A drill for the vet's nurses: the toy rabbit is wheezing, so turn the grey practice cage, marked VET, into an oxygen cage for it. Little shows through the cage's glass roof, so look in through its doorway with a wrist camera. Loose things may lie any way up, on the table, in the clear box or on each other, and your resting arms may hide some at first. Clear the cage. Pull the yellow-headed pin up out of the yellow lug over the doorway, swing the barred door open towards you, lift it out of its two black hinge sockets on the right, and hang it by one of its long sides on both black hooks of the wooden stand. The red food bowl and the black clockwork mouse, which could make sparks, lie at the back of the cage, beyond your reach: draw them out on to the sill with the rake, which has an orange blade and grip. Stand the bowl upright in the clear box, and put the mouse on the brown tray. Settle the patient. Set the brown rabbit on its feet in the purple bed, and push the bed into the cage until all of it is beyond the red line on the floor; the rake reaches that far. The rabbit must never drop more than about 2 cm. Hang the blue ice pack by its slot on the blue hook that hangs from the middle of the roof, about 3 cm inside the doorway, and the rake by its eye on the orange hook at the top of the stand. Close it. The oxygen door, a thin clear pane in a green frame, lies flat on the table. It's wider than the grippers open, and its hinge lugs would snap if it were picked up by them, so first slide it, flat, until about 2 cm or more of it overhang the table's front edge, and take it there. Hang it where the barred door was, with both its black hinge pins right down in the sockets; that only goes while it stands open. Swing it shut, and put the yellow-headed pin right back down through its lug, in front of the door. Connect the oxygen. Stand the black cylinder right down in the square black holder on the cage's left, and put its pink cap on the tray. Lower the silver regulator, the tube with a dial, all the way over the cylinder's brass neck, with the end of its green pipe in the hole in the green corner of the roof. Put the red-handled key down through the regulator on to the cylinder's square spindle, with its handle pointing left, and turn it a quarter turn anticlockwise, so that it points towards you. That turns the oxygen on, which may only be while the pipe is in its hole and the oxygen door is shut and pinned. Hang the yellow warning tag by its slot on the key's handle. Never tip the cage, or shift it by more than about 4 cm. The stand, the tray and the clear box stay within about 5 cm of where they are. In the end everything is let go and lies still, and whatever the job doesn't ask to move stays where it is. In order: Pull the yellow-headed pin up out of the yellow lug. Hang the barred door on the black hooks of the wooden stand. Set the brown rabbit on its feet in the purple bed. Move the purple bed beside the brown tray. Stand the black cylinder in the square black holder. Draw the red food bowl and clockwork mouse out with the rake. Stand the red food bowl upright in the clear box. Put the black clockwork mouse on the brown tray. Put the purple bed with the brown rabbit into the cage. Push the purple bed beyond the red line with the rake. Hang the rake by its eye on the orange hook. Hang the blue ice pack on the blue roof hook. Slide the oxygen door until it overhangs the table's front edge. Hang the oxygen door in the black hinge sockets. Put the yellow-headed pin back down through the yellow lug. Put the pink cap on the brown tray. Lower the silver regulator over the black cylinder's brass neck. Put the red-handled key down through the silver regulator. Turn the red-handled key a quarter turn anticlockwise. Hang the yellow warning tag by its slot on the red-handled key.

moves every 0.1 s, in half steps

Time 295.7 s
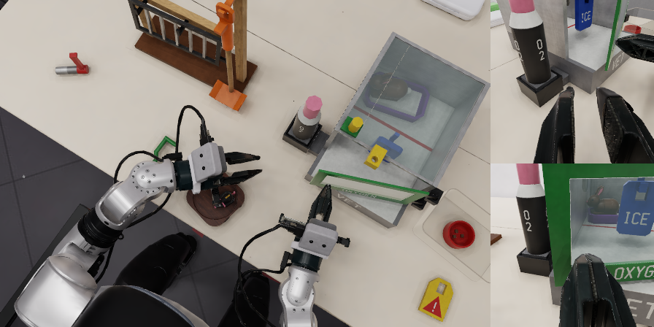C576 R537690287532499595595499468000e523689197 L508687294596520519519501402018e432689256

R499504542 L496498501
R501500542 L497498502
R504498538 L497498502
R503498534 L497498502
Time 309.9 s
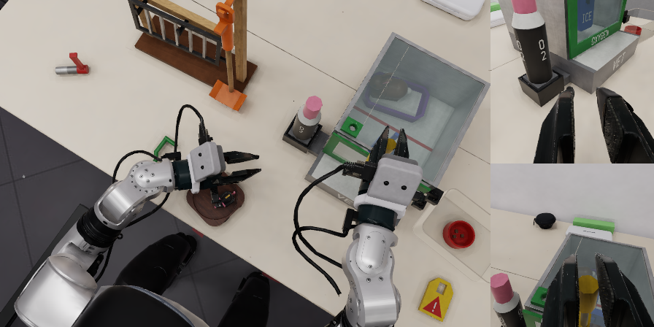C576 R553647298529508595595492471015e541671226 L508687295596520519519501402018e432689256

R503516498
R503520498
R503524498
R503530498
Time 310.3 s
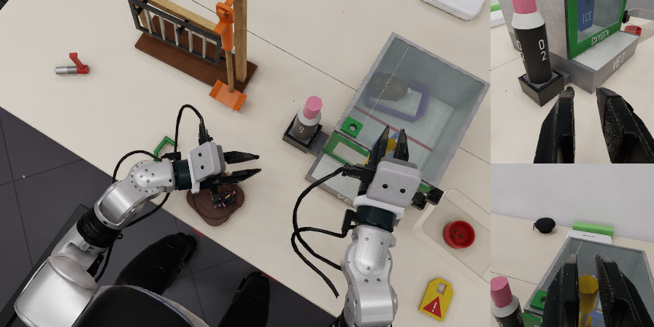C576 R553647298529504595595492471015e541672224 L508687295596520519519501402018e432689256

R503536498493500500490
R503540498491500501490
R503544498488502500490
R503548498487502502490
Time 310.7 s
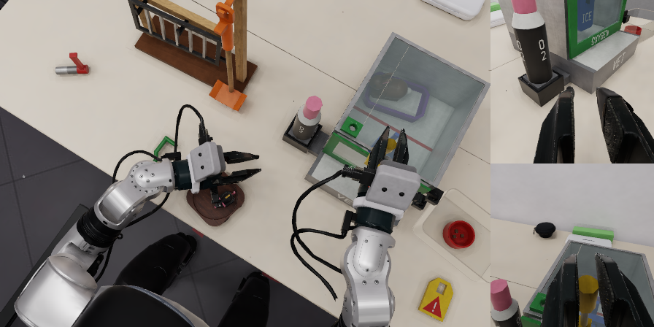C576 R553647298529501596595493471015e541674223 L508687295596520519519501402018e432689256

R503552498487502502490
R502556499485500503490
R500500500500500500490
R500500500500500500490
